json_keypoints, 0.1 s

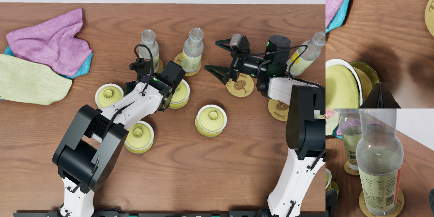R 483 -127 111, 40 90 -20, 91 -41 -2, 90. L 390 132 63, 47 50 -73, 21 -86 -46, 0. Camera 23 45 913, 34 -2 -94, 0 -100 2
{"right": {"points": [435.0, -234.4, 135.0, 432.5, -104.2, 112.8, 533.1, -149.6, 110.1]}, "left": {"points": [334.1, 71.9, 150.3, 392.2, 123.3, 58.2, 388.1, 140.5, 67.4]}}

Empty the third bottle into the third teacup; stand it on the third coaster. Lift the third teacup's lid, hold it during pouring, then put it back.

{"right": {"points": [434.7, -234.2, 134.8, 432.3, -104.0, 112.6, 533.0, -149.5, 109.8]}, "left": {"points": [338.6, 59.0, 195.8, 401.8, 108.3, 106.0, 397.0, 125.8, 114.4]}}
